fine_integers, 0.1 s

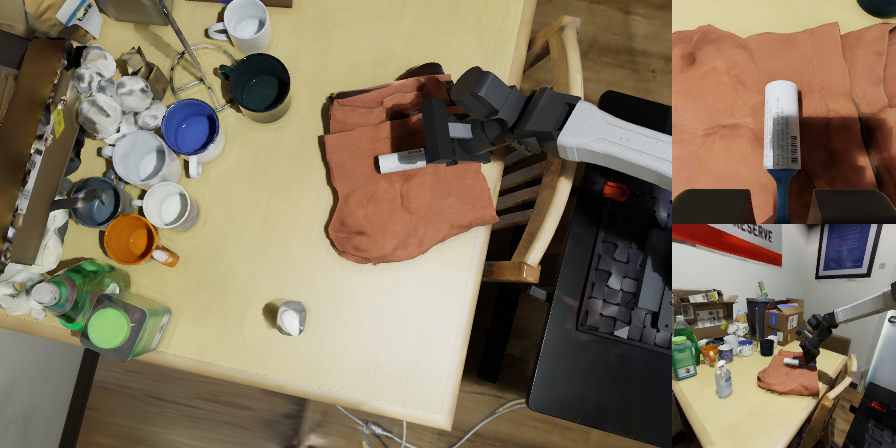R 449 -96 92, 50 20 -84, 36 -93 -1, 8. Camera 577 186 1150, 3 -11 -99, -97 -25 0
44873,-9608,9206,-28619,-5352,-8282,788

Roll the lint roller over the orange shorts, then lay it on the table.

44552,-4900,8016,-28191,-6605,-7618,0
